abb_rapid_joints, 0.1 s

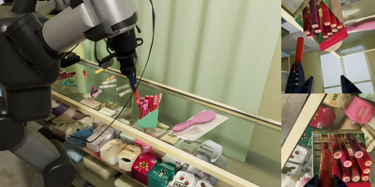R joints 55 -134 -75 -132 80 -71 17, 319 -226 172, 15 -4 -99, 62 78 6, 16. L joints -95 59 -73 -105 -65 -43 122, 383 -76 231, 9 -72 -69, 99 2 11, 30. Camera -156 -1016 648, 47 74 -48, 84 -54 -1
T_ROB_R: MoveAbsJ [55.1,-133.7,-74.6,-131.6,79.8,-71.0,17.3], vmax, fine, tool0;
T_ROB_R: g_MoveTo 16.2;
T_ROB_L: MoveAbsJ [-95.0,59.4,-72.5,-104.5,-64.9,-43.1,122.3], vmax, fine, tool0;
T_ROB_L: g_MoveTo 29.6;

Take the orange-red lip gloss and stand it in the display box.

T_ROB_R: MoveAbsJ [55.8,-137.1,-73.1,-132.8,82.9,-71.4,21.4], vmax, fine, tool0;
T_ROB_R: g_MoveTo 0.0;
T_ROB_L: g_MoveTo 30.4;
